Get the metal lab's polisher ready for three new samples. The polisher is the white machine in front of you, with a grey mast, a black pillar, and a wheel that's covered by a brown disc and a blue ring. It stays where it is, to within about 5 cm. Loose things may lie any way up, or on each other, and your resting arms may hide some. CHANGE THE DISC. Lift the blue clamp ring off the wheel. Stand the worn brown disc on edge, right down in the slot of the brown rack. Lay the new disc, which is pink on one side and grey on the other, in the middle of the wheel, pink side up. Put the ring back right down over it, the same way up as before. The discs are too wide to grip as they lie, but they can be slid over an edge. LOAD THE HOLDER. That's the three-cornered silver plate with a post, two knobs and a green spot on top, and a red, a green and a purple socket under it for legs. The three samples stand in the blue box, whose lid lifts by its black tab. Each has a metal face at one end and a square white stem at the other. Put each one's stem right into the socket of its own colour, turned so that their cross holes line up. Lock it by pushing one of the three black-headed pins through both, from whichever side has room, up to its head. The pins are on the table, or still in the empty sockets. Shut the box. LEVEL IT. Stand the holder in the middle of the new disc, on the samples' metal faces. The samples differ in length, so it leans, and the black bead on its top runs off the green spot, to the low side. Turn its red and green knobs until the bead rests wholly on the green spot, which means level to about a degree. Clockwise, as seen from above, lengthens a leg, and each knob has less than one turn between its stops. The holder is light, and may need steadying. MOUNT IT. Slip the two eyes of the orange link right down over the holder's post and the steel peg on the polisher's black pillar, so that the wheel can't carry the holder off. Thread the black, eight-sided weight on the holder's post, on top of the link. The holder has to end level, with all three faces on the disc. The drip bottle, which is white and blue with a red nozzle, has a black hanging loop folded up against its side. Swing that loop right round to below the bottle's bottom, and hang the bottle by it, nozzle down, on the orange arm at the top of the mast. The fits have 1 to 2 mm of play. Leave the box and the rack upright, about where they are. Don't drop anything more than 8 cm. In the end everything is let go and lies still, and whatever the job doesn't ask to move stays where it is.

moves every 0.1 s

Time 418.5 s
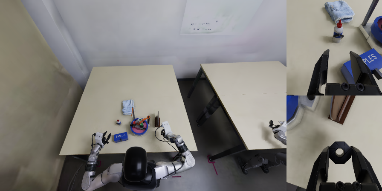C552 R543741343476576560593500537034e574709282 L430736337529536589595499470035e419720252

R464446523513490507490e491497527
R464447523513492510490e489497529
R462446522512492511490
R460448520509491511490
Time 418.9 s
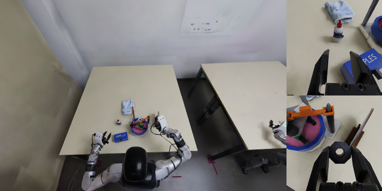C552 R529723351461562568588502548034e569707293 L430736337529536589595499470035e419720252

R455453517506489511490
R449462513501487508490
R446469510498486505490
R443480506493484499490
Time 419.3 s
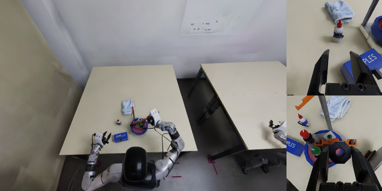C552 R510709356445557561577508563034e559700305 L430736337529536589595499470035e419720252

R444490503491483495490
R451501503490484487490
R458507503490485482490
R477514503490488475490
